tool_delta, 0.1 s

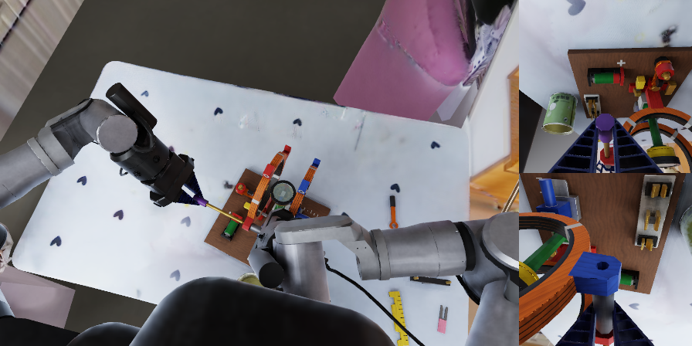R 7 757 157, -12 94 33, -43 25 -87, 17. L -146 758 233, 41 89 -21, 46 0 89, 16. Camera 915, 0 93 37, 100 0 0

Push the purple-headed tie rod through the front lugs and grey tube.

R500500500500500500483 L495500502500500500484
